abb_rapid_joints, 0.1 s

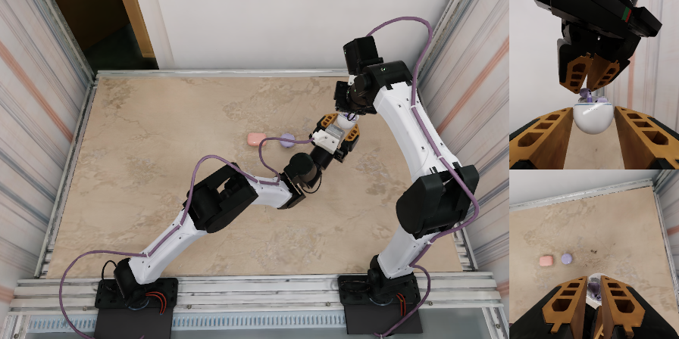R joints 13 99 101 -64 9 20, 411 -234 245, 49 -5 -87, -16 -99 -3, 15. L joints -59 145 94 73 -20 5, 382 -229 209, 74 -58 34, -63 -78 2, 49. Camera -177 17 950, 49 -1 -87, -2 -100 1
T_ROB_R: MoveAbsJ [13.2,99.2,101.3,-64.4,8.8,20.4], vmax, fine, tool0;
T_ROB_R: g_MoveTo 14.9;
T_ROB_L: MoveAbsJ [-59.1,145.3,93.7,72.5,-19.6,4.8], vmax, fine, tool0;
T_ROB_L: g_MoveTo 49.1;

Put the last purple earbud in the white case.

T_ROB_R: MoveAbsJ [13.9,99.0,100.6,-64.6,10.2,20.7], vmax, fine, tool0;
T_ROB_R: g_MoveTo 10.6;
T_ROB_L: g_MoveTo 6.3;
